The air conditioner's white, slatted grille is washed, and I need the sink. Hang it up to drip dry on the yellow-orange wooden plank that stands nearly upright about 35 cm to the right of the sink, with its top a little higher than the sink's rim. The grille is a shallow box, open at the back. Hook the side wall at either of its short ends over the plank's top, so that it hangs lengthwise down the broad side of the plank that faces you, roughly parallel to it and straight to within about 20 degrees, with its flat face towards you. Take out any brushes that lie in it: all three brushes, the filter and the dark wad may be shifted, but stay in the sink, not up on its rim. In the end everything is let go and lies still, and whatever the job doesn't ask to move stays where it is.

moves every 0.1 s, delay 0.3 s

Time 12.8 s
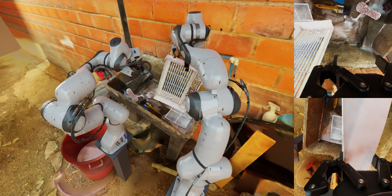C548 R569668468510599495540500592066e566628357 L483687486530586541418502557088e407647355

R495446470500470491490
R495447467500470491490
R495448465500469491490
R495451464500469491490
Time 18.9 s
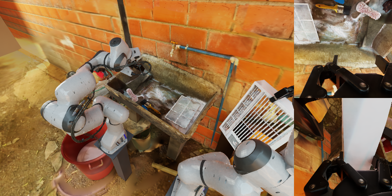C548 R655649379478595520406484471065e592627290 L483687486530586541418502557088e407647355

R514526491499481505490
R513529492499483505490
R512532493500484505490
R511534493500485504490
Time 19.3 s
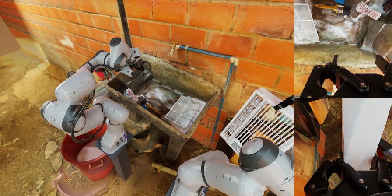C548 R663659375472595514414482452065e597629291 L483687486530586541418502557088e407647355

R505525497501488504490
R504528500501491504490
R505532503502492504490
R507539503502492503490
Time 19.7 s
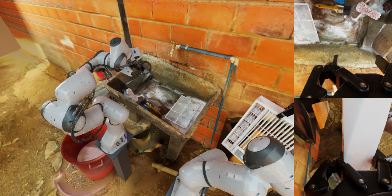C548 R669670371468595508423479440065e602631293 L483687486530586541418502557088e407647355

R504532504502494503490
R502534505502495504490
R502535505502495504490
R504540506502495503490
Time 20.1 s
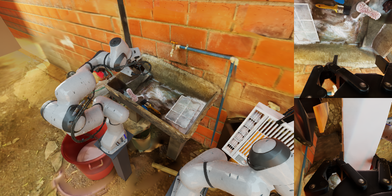C548 R673681369467594505428478434065e606633292 L483687486530586541418502557088e407647355

R501532506502496503490
R500534507502497503490
R499536508502497503490
R500541508502498503490
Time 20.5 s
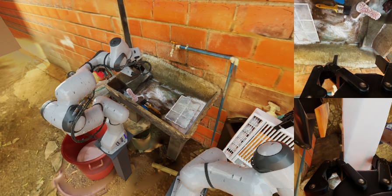C548 R676692369466594504431478431065e609636290 L483687486530586541418502557088e407647355

R499533508501498503490
R498535508501499503490
R498537509502499503490
R499542509
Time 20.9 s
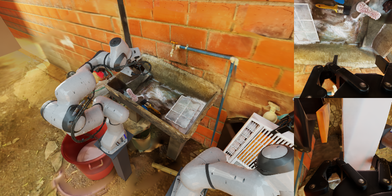C548 R677702369466594503432478430065e611638289 L483687486530586541418502557088e407647355

R497533509501500503490
R500533512501500503490
R503534516
R506536518
